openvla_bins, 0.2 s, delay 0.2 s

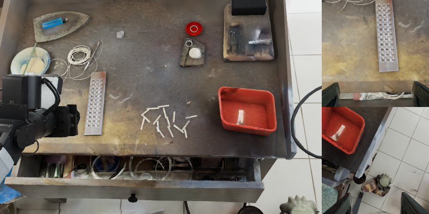R 351 13 658, -8 -2 100, 91 -41 6, 50. L -235 22 800, 10 -11 99, 99 -1 -10, 75. Camera 859, -9 -44 -89

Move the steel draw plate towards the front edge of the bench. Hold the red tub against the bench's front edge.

122 129 137 128 122 113 131 137 130 145 131 127 126 193
